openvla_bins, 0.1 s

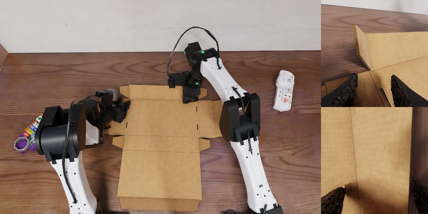R 105 -59 950, -23 43 87, 4 -89 45, 79. L -153 -21 925, 52 -53 67, 85 26 -46, 40. Camera 818, -1 -50 -87

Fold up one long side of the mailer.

128 128 128 128 128 128 218 119 132 118 129 127 128 111
